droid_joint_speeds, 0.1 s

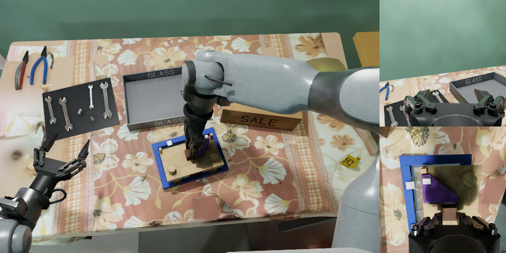R joints 53 76 -103 83 -113 29 63, 401 17 76, -31 16 -94, -93 -25 27, 28. L joints 100 -56 -73 -135 -43 34 20, 412 327 201, 93 -26 -26, -27 -96 -1, 89. Camera 117 26 916, 41 -1 -91, -4 -100 0

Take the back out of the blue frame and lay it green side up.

[0.43, -0.27, 0.14, 0.55, 0.02, 0.21, -0.40, 1.00, 0.00, 0.00, 0.00, 0.00, 0.00, 0.00, 0.00, 0.00]
